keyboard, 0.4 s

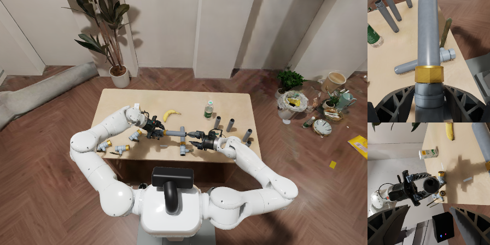R 57 1054 554, -88 30 37, 23 95 -23, 60. L -112 1120 634, 65 76 -1, -22 17 -96, 40. Camera 1273, 2 84 54, 100 -2 0

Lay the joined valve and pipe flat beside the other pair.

R> d32 r4 s4 i7 q1 l4 x7 L> d7 f16 s6 k4 q16 j2 x18
